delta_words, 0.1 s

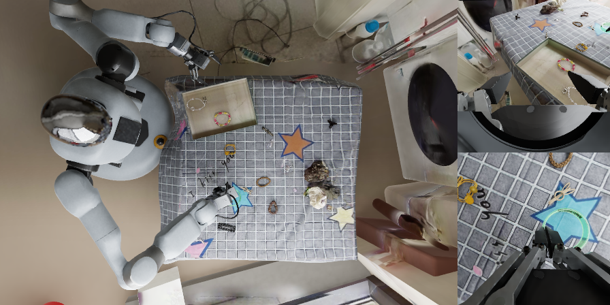R 97 1952 -188, 37 91 19, 43 1 -90, 4. L 30 1824 296, 68 59 -45, -56 1 -83, 98. Camera 1979, 5 100 -1, 100 -5 0

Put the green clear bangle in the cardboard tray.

R right 2 up 17 away 2 tipaway 0 close 4
